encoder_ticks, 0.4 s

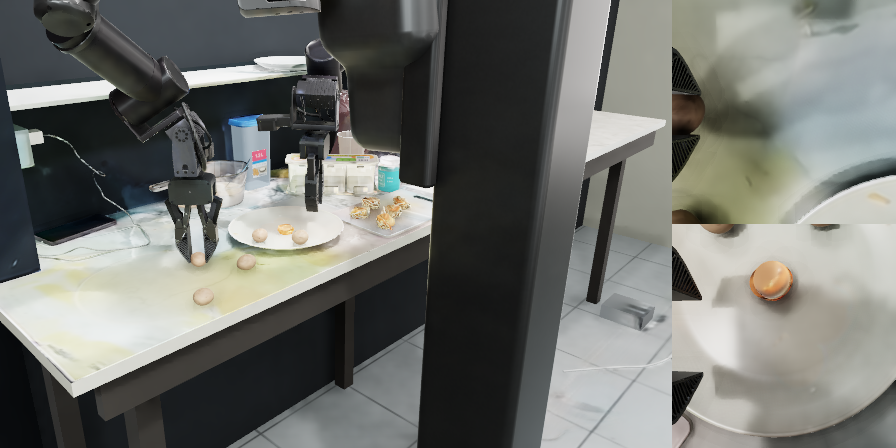R joints 95 -145 -60 -113 -133 33 -54, 270 -92 60, 1 0 -100, 58 -82 0, 51. L joints 90 130 52 -113 108 46 33, 278 219 31, -1 1 -100, -71 -70 0, 28. Camera -658 817 517, 64 -68 -36, -73 -69 1
3133,398,1362,760,540,2420,1438,51,3071,3532,2644,764,3280,2570,2420,28

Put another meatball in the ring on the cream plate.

3104,612,1425,648,682,2474,1509,51,3035,3649,2698,803,3447,2586,2500,21
